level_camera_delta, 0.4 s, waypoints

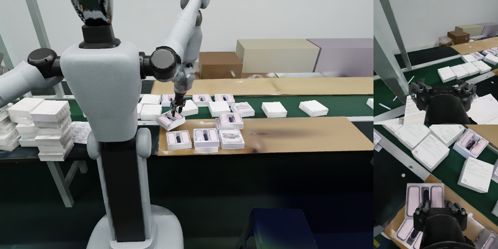R -62 756 1223, -16 97 20, 76 -1 65, 42. L -775 531 1175, 29 58 76, 93 1 -36, 102. Camera 842, 0 56 83, 100 0 0

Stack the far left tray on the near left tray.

R505498454500450498458 L500500500500500500501
